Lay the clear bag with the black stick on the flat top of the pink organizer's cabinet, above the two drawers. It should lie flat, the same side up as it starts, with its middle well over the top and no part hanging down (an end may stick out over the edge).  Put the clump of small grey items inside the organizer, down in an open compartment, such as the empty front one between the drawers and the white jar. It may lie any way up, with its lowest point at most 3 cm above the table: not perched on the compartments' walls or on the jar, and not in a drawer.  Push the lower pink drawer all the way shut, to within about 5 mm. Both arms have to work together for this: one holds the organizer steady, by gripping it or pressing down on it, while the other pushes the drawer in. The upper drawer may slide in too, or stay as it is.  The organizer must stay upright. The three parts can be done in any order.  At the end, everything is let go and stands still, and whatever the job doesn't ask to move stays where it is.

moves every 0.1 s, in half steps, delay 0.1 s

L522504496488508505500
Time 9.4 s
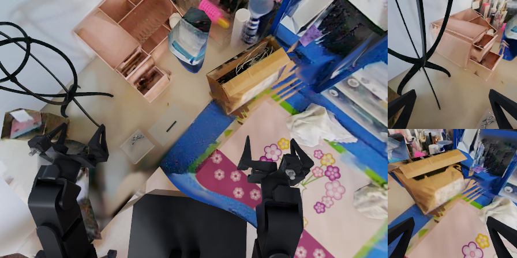C580 R537622262508536593600501491099e539647152 L423622273508537593600498493099e403646167

L544508494477516510500
L556494497479522512500
L554488499479522514500
L552494495477520514500
L558494497479522512500
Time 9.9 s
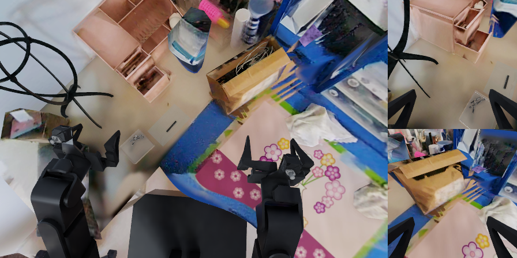C580 R537622262508536593600501491099e539647152 L434625271515560578597505477099e403645176

L556500499477522512500
L552508501475522512500
L553512505475522510500
L551516506475522512500e361402629
L545526510473522518500e342370650
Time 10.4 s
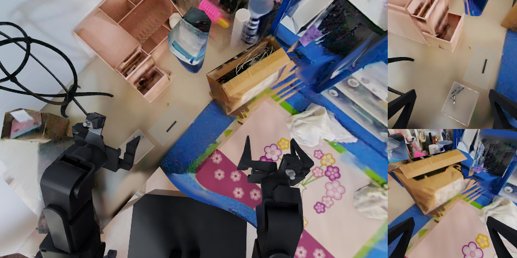C580 R537622262508536593600501491099e539647152 L451627269527577558591499458099e399638193

L527536514477524532500
L546544516474522522500
L555552511469522517500e507430586
L536550519473516516500e512440571
L518536527481512516500
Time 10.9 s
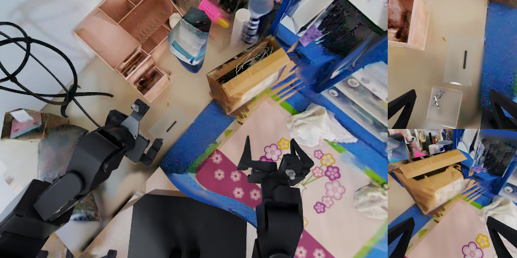C580 R537622262508536593600501491099e539647152 L461636272521592534579504439099e385617218

L516534517483510512500
L513526509489504507500
L519518506490504505500e507460536
L516514505490506505500e501448540
L503510516495506510500
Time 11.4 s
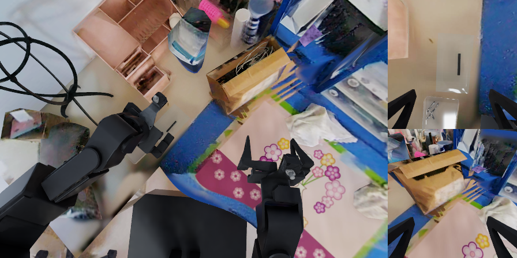C580 R537622262508536593600501491099e539647152 L466641274518596523574502432099e388609227

L495514512493502507500
L501520506492502505500e502466524
L506516503492502505500e505458530
L501506512497504508500
L497508512494500505500
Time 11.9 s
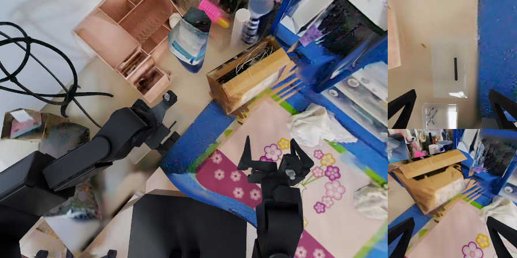C580 R537622262508536593600501491099e539647152 L467643276516597517572500430099e389601233

L500512504e503478514
L500506500e499478512
L496498504
L496498502
hold
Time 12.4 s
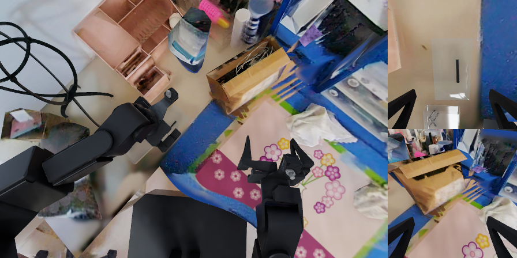C580 R537622262508536593600501491099e539647152 L468645276515598515571500430099e390598235

hold
hold
hold
hold
hold
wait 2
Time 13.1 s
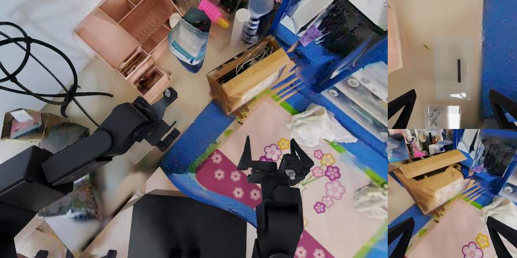C580 R537622262508536593600501491099e539647152 L467645276515598515572500430099e390598235

hold
L498522500
L496540500
L492550497
L491546491e498490504
L495538492e499484508
L490526503503502506500
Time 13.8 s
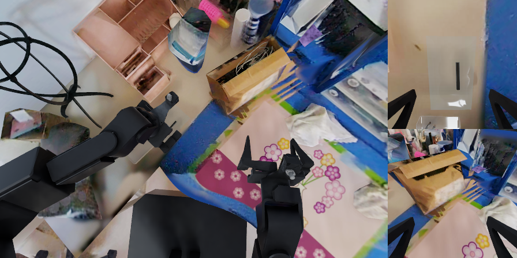C580 R537622262508536593600501491099e539647152 L468653275515598513571499429099e390599235

L495518508
L496518502
L498520498e503490506
L498522498e505490508
L494520501
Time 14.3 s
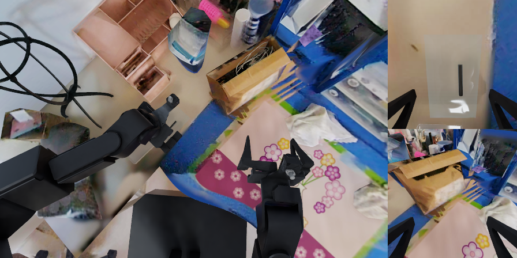C580 R537622262508536593600501491099e539647152 L468657275515598514571499429099e390597236

L495516506
L496514502
L496512500
L496510502e502496504
L496512502
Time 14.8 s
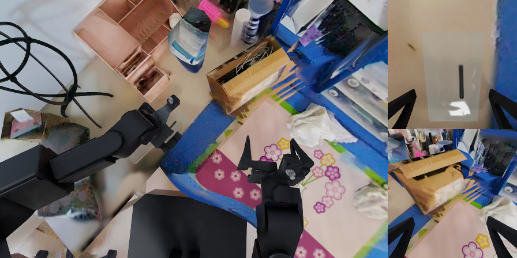C580 R537622262508536593600501491099e539647152 L468657276516597516571500429099e390596236

L496512500
L494512501
L494512499
L494512499
L494512501
L494512501
L494512499
L494512499
L494512499
L494512501
R500500500500500500460 L494512501498498502460
R500500500500500500460 L494510501498498502460
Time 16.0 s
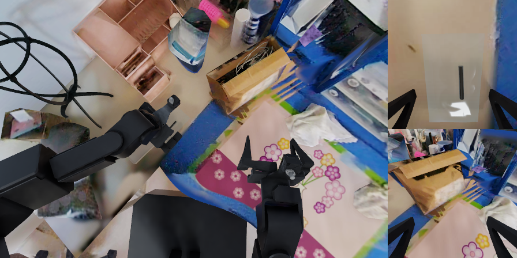C580 R537622262508536593600501491085e539647152 L468657276516597516571500429086e390595237

R500500500500500500460 L494510501498498502468
R500500500500500500466 L496510498498500502484
R500500500500500500481 L496512498498500502486
R500500500500500500494 L496510498498498502486
L494510499498498502487
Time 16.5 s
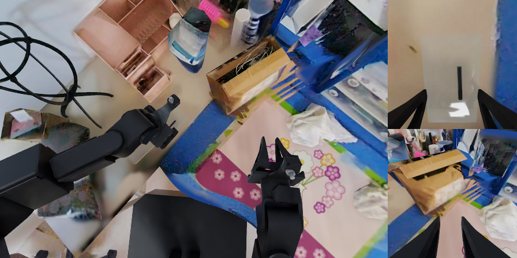C580 R537622262508536593600501491029e539647152 L468657277516597516571500429069e390595237

L496510498
L496510498
L496480498
L496450498
L500440500
L509428509504496496490
L511422513502490496490e500452520
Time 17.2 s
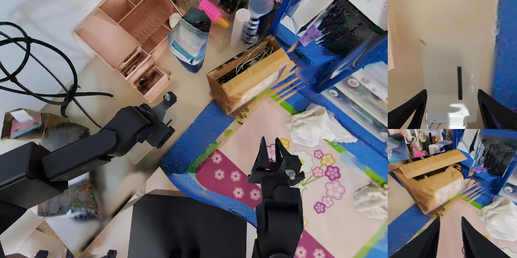C580 R537622262508536593600501491029e539647152 L465650277512598514573501432068e389590239

L511426515504492496490e502446522
L504424528506486499490
L502434522500478500490
L508442521502480498490
L515428531504480496490e518440523
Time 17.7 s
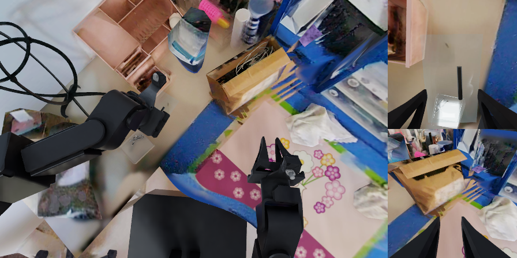C580 R537622262508536593600501491029e539647152 L463635283509598517585502447068e390580242

L517422533502476496490e524428526
L507430538506480501490
L501448538502476500490
L494460543498468498490
L499466534502478498490e521450512
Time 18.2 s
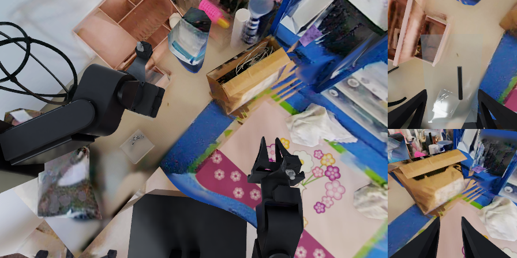C580 R537622262508536593600501491029e539647152 L462621291505598519595501468069e394568246

R470500499500490500500 L501470534504482498490e517446511
R438500499500480500500 L487478537504482504490
R418498499500474500500 L487488539500476500490
R415496495500474500500 L487492539498474500490
R415496495500474500500 L490488543500476498490e527468508
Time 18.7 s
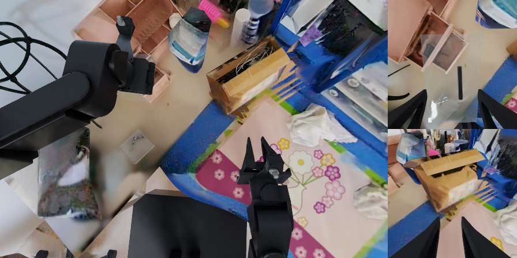C580 R525622262495537593600500505029e539647153 L458617300502598521599501488069e397561248

R415496495500474502500 L490484545502476498490e527464508
R418498503500474502500 L478480552504474504490
R419504511500474500500 L482490548500474500490
R423506519500474500500 L486496543500476500490
R429512534500474502500 L485494539500474500490
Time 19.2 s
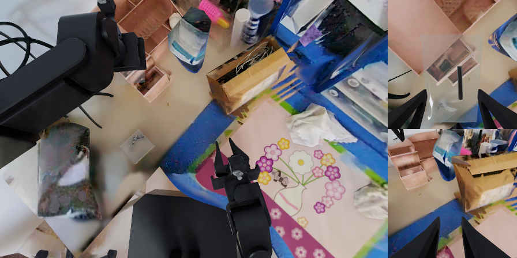C580 R506623262475538589596500527029e538647156 L453615310497598521600501510069e403556249

R436518544500476500500 L485492539500474498490e535482505
R438526548498478500500 L485494537502474498490e535482505
R442530553498478500500 L477494538504474504490
R447532557498478500500 L481502530500474500490
R451534560496478498500 L486508527500476500490
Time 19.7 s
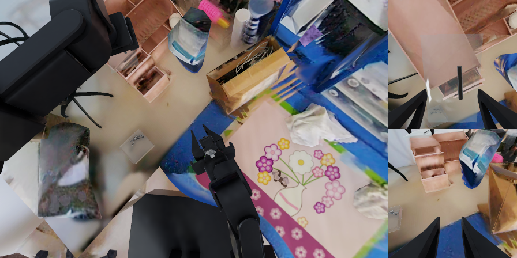C580 R492628273457536583589500546029e539645168 L447614319493598520594500533069e410554250

R453536560496480498500 L486510525500474498490
R455536560498480498500 L484512523498474498490
R455540556496480498500 L484516523498474496490
R453540556496482498500 L484526521498472498490
R451538556496484498500 L484534519498470496490
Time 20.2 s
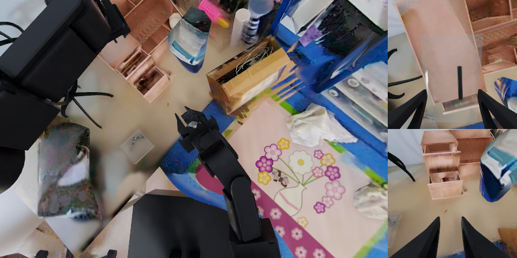C580 R481635286444536574580500560029e539641182 L440615326487597520585500553069e418555251

R465526535496490498500 L495530510496480496490
R467524531498492498500 L500530500496490496490
R466522529500492500500 L502528498
R463524535498492498500 L508534495
R474512522498494498500 L512528495
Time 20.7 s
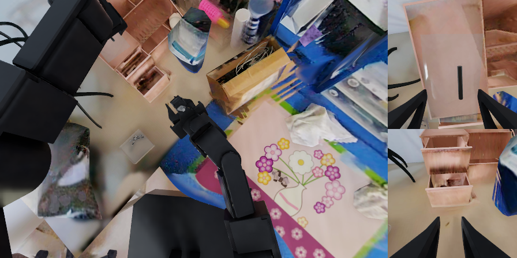C580 R473640294438536570575501566029e538637192 L437620328486597518579500561069e425557251

R479512518498494498500 L518522494
R479510516 L518520494
R479510518500494498500 L515522493
R479504516e500484528 L515524493
R483506516 L515520493
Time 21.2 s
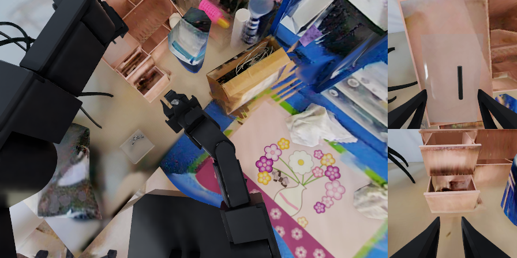C580 R470643298436537567572501569029e536635197 L437623328486597518579500561069e426558251

R485506513498496498500 L516518495
R489508513 L518518494
R487504515500496500500 L515520493
R485500509 L515520493
R488500505 L515520491
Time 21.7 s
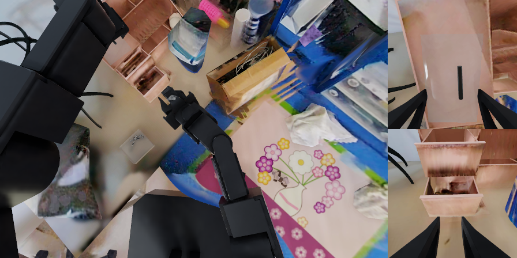C580 R468644300435537566571501570029e536633200 L437623329486597518579500561069e427559251

R492496503 L515520491
R492498503 L517520490
R492498503 L517520490
R492498503 L517520490
R492496503 L517520490
R492496501 L517520490
R492496503 L515520491
R494496503 L515520491
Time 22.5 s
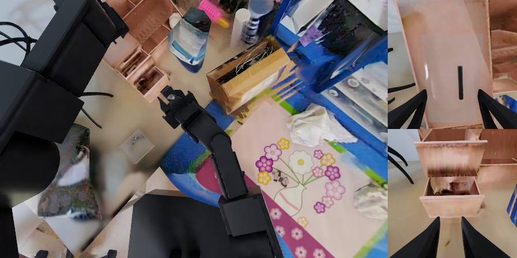C580 R467645300434538565571501570029e536632201 L437623329486597518579500561069e427559251

R494496503 L515520491
R494496503 L513520491
R494496503 L513520491
R494494503 L513520491
R496496500 L513518491
L513520491
L513518491
L513518491
L513518491
L511518491
L511518491
L511520491496502498514
L511522491496502498510
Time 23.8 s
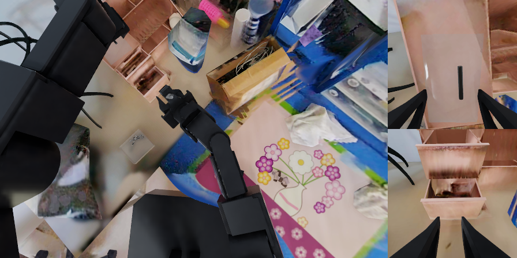C580 R467644300434537565571501571029e535631202 L437623329486597518579500561070e427559251

R489500517 L511522491496502498508
R477502536500498500500 L505522490
R462500547 L505522490
R460504550 L505520490
R456510544e471454557 L505522490
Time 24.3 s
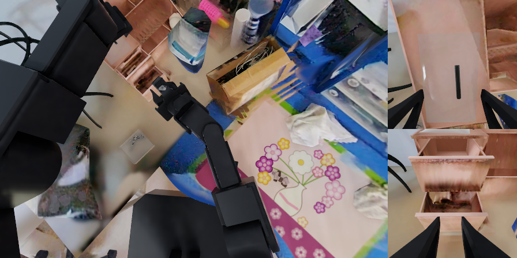C580 R460643308433536565570500572029e531626210 L438623329486597519580500560078e428559251

R456512544e471450557 L505522490
R461514542 L505522490
R463512541 L505520490
R473514532 L505520490
R480512524 L505522490
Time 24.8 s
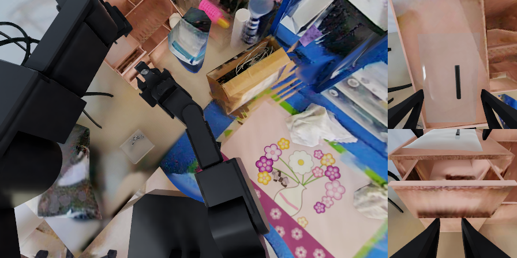C580 R450643318433536565570500572029e524617220 L438623329486597519580500560078e428559251

R493512513 L505520490
R499512506 L507522489
R500500500500500500500 L500500500500500500500
R500500500500500500500
hold
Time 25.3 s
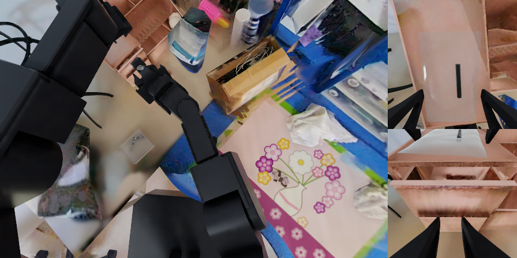C580 R449643319432536564569500572029e522614222 L438623329486597519580500561078e428559251

hold
R520496480500500500531 L502486498
R541492458500500500531 L502470496502502500500
R554488451505502506519 L504460500504504500500
R563500444500504502500 L500450502506506499500
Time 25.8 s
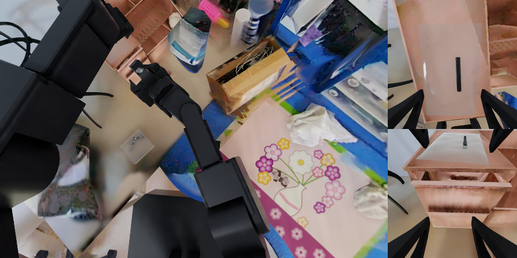C580 R453640313432536564568499573059e527619218 L439622327487598518580499560078e425558251

R557494441 L504440502506504499500
R547478442500500502500e553538445 L506440501506506499500
R543478438498498498500e550530449 L512450497512508499500
R540484432497498490500 L513456489516512499500
R531488423493498493500 L520460480518516494500
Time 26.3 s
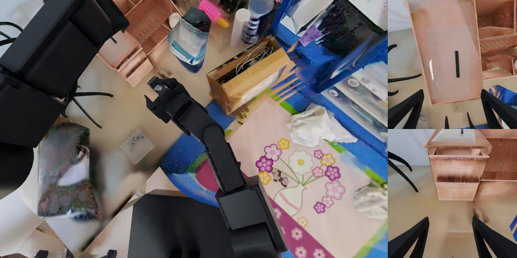C580 R464638299434543562568499573059e537628206 L440613325488597523581496559078e416556251

R520492448 L521470488512512495500
R528486455498500496500 L532482481511516493500
R537486445493500493500 L528486473518514494500
R540484426495498492500 L537484463519518492500
R530494451 L522484478512514495500
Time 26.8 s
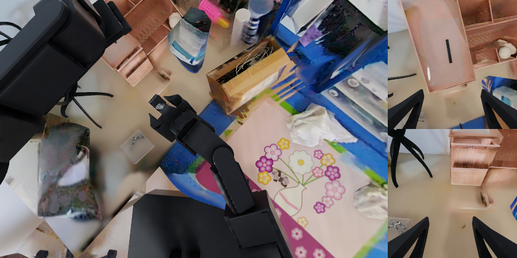C580 R468636285436551557565498576059e543632198 L445609320495593537585485550078e404559249

R530490455496500496500 L528480477514514495500
R541490444491500493500 L526476476520514494500
R550488431493500493500 L533480465519518492500
R536496455 L520486476512512495500
R539494458495500494500 L524482478514512495500
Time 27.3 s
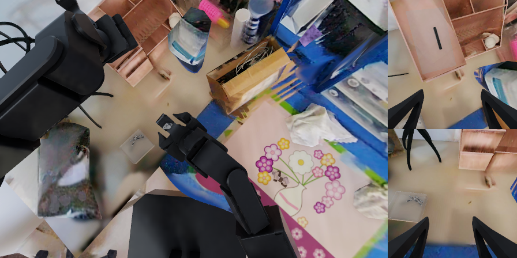C580 R475634273438558553564498577059e549634190 L451607314504589546589476538078e397567247

R550494449491498491500 L524474476520512494500
R563492440493498489500 L529480465519516492500
R547500462495502492500 L520486476514512495500
R545498464495500494500 L514486477514510495500
R554500455491498491500 L512482473520512494500
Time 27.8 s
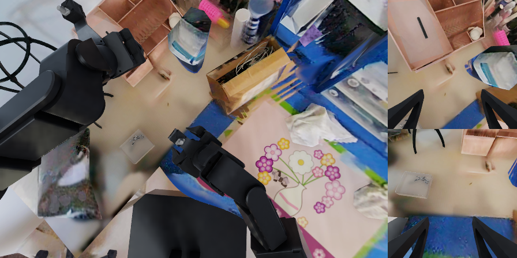C580 R483632263441565547561499579059e558634184 L457604308512581557591468527078e393574245

R574500449493500487500 L515488461519516492500
R551502467495502492500 L512492473512510495500
R547500468495500494500e556474477 L508490473514510495500e484538483
R557502459491498491500e570464476 L506488471522512494500e478548476
R580506451490496481500 L512506451517518490500
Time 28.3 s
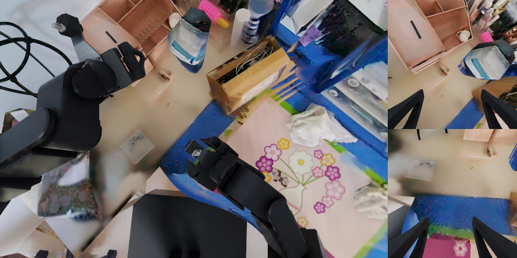C580 R496632254446573542560498580059e567630180 L459603302521571567591461513078e389582241

R545500468495498490500 L505504465510512495500
R540502470495498492500 L502490472514510495500
R555506463491498491500e570446474 L502482472522512494500
R581510459491498487500e592426468 L502500456519514492500
R562512471495498484500 L501506468512508495500
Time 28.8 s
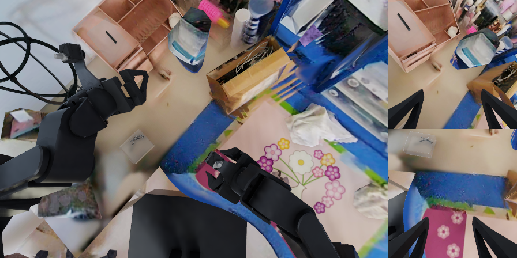C580 R511634246452581535558499581059e582620175 L460606293531562572590456499078e383592235

R546504478495498490500 L503494470514510495500
R546506472493494493500e548448480 L503484468522512494500
R576510471491498487500e564426472 L498498456520514494500
R590520472488498483500 L500508452518516494500
R579514483491498487500 L500498456521514492500e471546448
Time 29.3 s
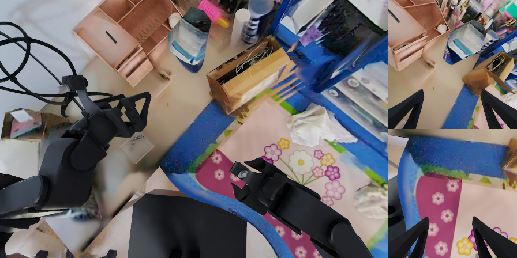C580 R524635240458586529555499584059e595606169 L462607284542550575587453483078e377602226

R579520487491500487500 L498496456521512492500e473544446
R587522486491500487500 L504502451517514492500
R589522486489502487500e534438477 L502500454520514494500
R583522487489504487500e530442481 L497494462520512494500
R559520487491502489500 L496498474512508497500
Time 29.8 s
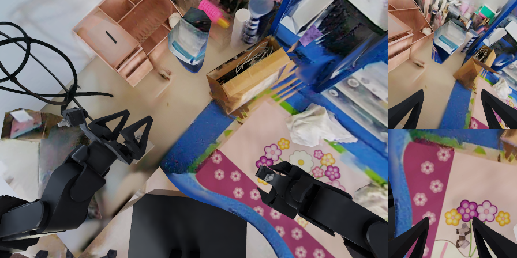C580 R541640236466592522552499585059e602595164 L463608273554535577580452465078e371610215

R544510494494502495500 L496496480510506497500
R542508494494500495500 L498490482514506497500
R546510494495502492500 L496496480510506497500
R544508496495502494500 L496498482508504497500
R534506495495500494500 L497494488508504497500
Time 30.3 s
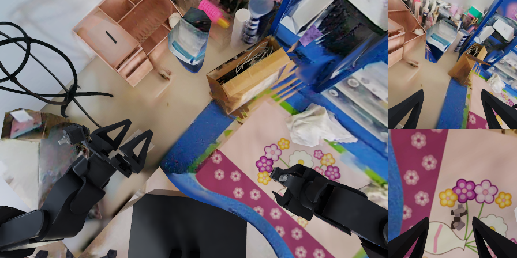C580 R548642235469593518551500586059e605590162 L463609269559528576577452458078e367612209

R532506497495504494500 L499494488508504499500
R526502498 L495492492506502499500
R526502496498502496500 L499492490506504499500
R528504496 L499494490506504499500
R526504496498500496500 L497496492506502499500
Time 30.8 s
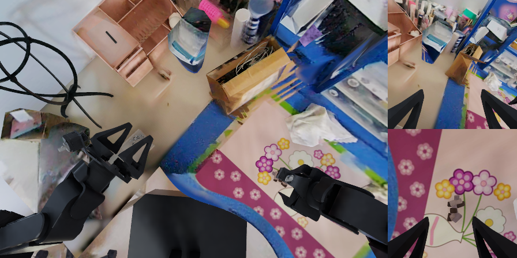C580 R552643234471594517551500586059e606588161 L464609266561524575575453454078e366613206

R522504496 L497496494e497506490
R516504499 L500494496
R512502497 L500492500
R512502497 L500488500
R512502497 L500488500
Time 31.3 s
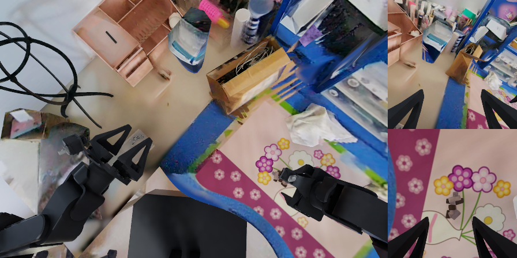C580 R553643234471594516551501586059e606587161 L463610266561524575575454453078e365614205

R512502497 L500488500
R512502497 L500488500
R512502497 L500488500
R510502497 L500490502
R506502499 L500494502
L500496502
L500496502
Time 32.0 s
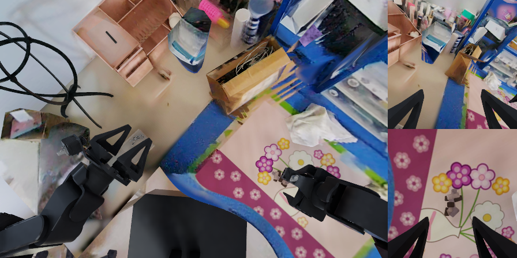C580 R555643234473595516551500586059e606587161 L463609265561523576575454453078e365614205

L500496502
L500496502
L498496502
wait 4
R504518500500504500500 L502498500500500500468
R506534501500506500500 L502498500500500500468
R508540497496506500500 L500498500500500500481
R500538496496504502500
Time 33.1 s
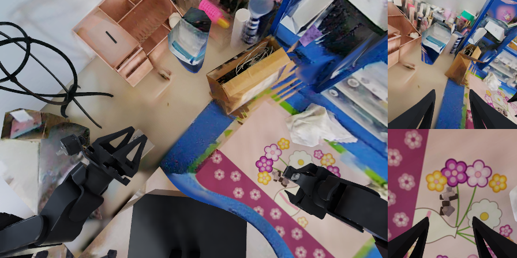C580 R557647235474595517554499584059e606587161 L463609266562522576575454453043e365614205

R496534496
R493530493
R493522493
R492520495
R492522495
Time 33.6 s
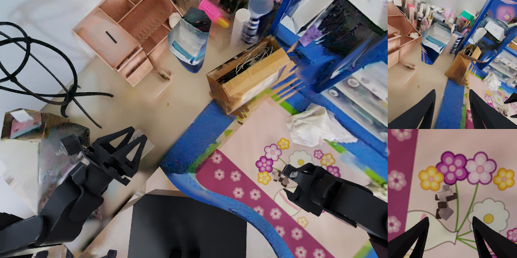C580 R558651236474595518554499584059e605589161 L463609266562522576575454453045e365614205

R491526493
R491526493
R491520493
R491512493
R493510493
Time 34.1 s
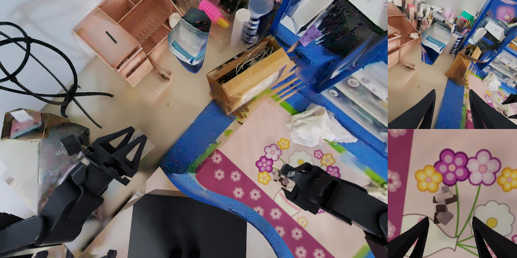C580 R558654236474595518555499584059e605591161 L463609266561522576575454453045e365613205

R493508493
R493508493
R493508493
R494508495
R494508495
R494506497
R494506497
R494506497
R494506497
R498504496
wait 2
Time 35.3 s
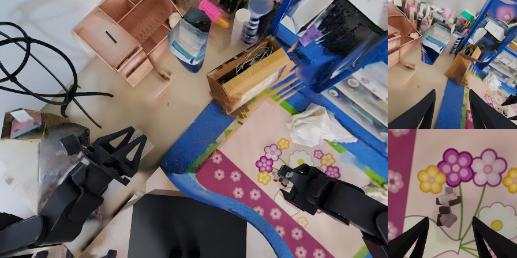C580 R557655235473595517554500584059e605591161 L463609266561522576575454453045e365613205

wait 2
R500500500500502500494
R500498500500500500494
R498498500500500500488
R498498502500500500488
R498498502500500500488
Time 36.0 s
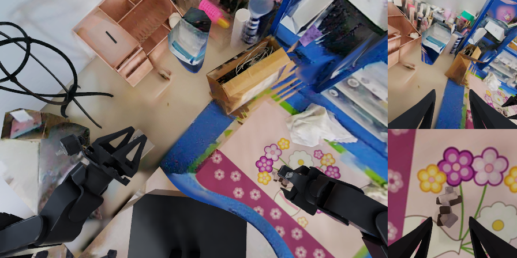C580 R557655234474595517555500584043e605592161 L463609266561522576575454453045e365613205

R498496502500500500488
R496496502502500500488
R496496502502500502488
R498496502500500502488
R498498502500500500494
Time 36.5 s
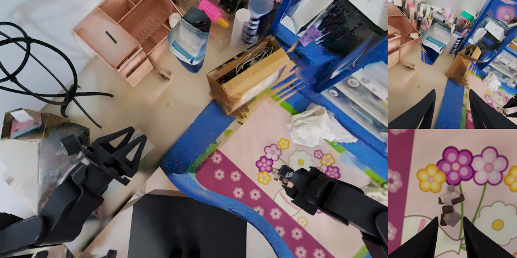C580 R557655235474595517555500584034e605591160 L463609266561522576575454453045e365613205

R498496502502500500494
R494458503504498504494
R492420503507496507504
R464408519517494515500
R443416535528494522500
